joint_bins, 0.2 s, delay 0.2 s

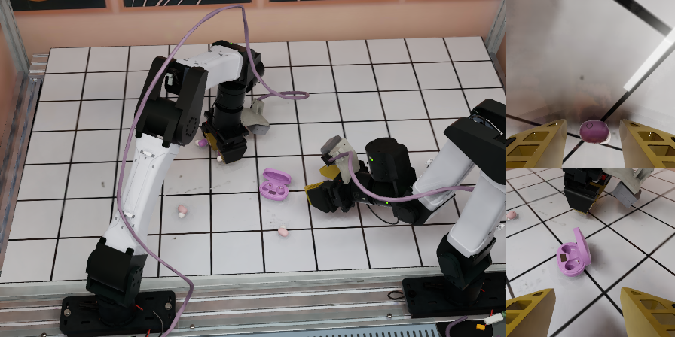R joints 37 85 9 51 -12 -6, 241 -77 71, 57 70 -42, 77 -63 0, 54. L joints -29 139 113 -72 -5 33, 386 109 13, -7 15 -99, -88 -47 -1, 38. Camera -672 116 1124, 67 -5 -74, -7 -100 0

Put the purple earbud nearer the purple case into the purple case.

128 128 128 128 128 128 147 128 128 128 128 128 127 48
